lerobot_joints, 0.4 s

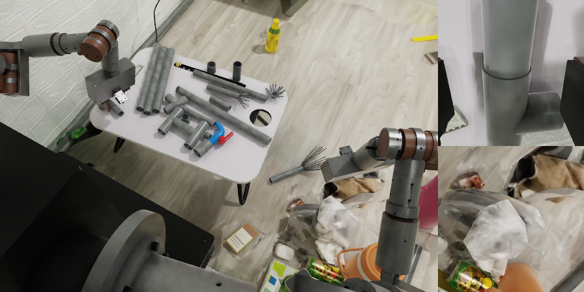R joints -79 52 103 -119 42 114 -20, 463 -444 345, 29 2 -96, 63 -76 18, 72. L joints -120 -74 146 -105 -41 118 27, 383 286 279, -13 18 -97, -96 20 17, 48. Camera -10 -325 1080, 45 25 -86, 48 -88 0
{"right_j1.pos": -79.0, "right_j2.pos": 52.5, "right_j3.pos": 102.9, "right_j4.pos": -119.0, "right_j5.pos": 41.6, "right_j6.pos": 114.3, "right_j7.pos": -19.8, "right_grip.pos": 100, "left_j1.pos": -120.4, "left_j2.pos": -74.0, "left_j3.pos": 146.1, "left_j4.pos": -104.5, "left_j5.pos": -40.7, "left_j6.pos": 117.6, "left_j7.pos": 26.8, "left_grip.pos": 66}

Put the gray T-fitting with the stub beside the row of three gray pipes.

{"right_j1.pos": -79.2, "right_j2.pos": 52.2, "right_j3.pos": 103.2, "right_j4.pos": -119.0, "right_j5.pos": 41.8, "right_j6.pos": 114.2, "right_j7.pos": -19.9, "right_grip.pos": 99, "left_j1.pos": -119.3, "left_j2.pos": -73.7, "left_j3.pos": 146.6, "left_j4.pos": -103.5, "left_j5.pos": -39.9, "left_j6.pos": 116.1, "left_j7.pos": 27.6, "left_grip.pos": 60}
